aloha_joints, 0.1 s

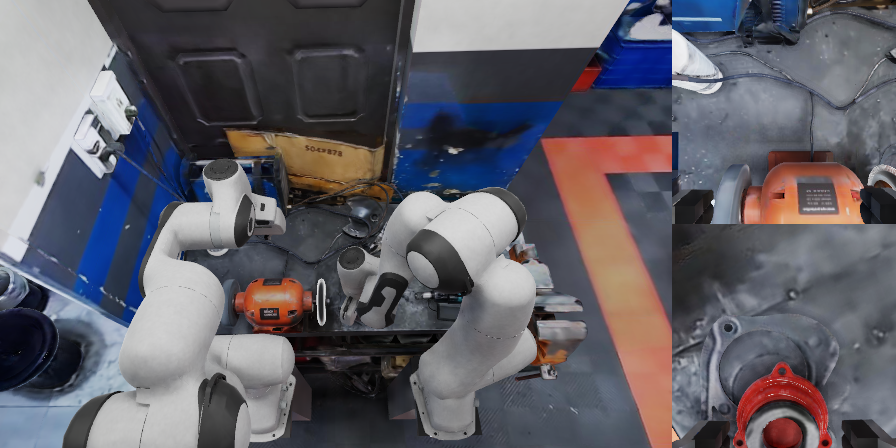R joints 20 15 17 -161 -33 167 50, 234 -32 44, -6 -11 -99, 91 -42 -1, 59. L joints 1 -39 0 -160 1 120 46, 322 267 319, -1 2 -100, 0 -100 -2, 78. Camera -143 24 1181, 50 1 -87, -1 -100 -2
[0.019, -0.687, -0.006, -2.785, 0.015, 2.087, 0.796, 1.00, 0.345, 0.263, 0.300, -2.806, -0.579, 2.910, 0.865, 0.75]

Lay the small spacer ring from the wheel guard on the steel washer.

[0.019, -0.687, -0.006, -2.785, 0.015, 2.087, 0.796, 1.00, 0.075, 0.160, 0.408, -2.892, -0.469, 3.082, 0.590, 0.70]
